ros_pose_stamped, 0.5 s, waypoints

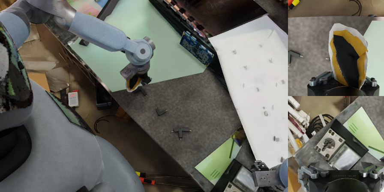R 459 -420 141, 0 0 -100, 62 78 0, 103. L 452 183 48, 8 0 -100, -1 100 0, 4. Camera 105 -222 1100, 27 31 -91, 76 -65 0
right_pose: {position: {x: 0.4592, y: -0.4201, z: 0.1410}, orientation: {x: -0.330, y: -0.944, z: -0.002, w: 0.000}}
right_gripper: {position: 0.1027}
left_pose: {position: {x: 0.4522, y: 0.1830, z: 0.0484}, orientation: {x: -0.005, y: 0.999, z: 0.000, w: 0.040}}
left_gripper: {position: 0.0045}

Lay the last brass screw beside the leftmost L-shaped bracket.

right_pose: {position: {x: 0.4592, y: -0.4199, z: 0.1408}, orientation: {x: -0.331, y: -0.944, z: -0.001, w: 0.000}}
right_gripper: {position: 0.1034}
left_pose: {position: {x: 0.3965, y: 0.2001, z: 0.0260}, orientation: {x: -0.005, y: 1.000, z: 0.000, w: 0.005}}
left_gripper: {position: 0.0009}
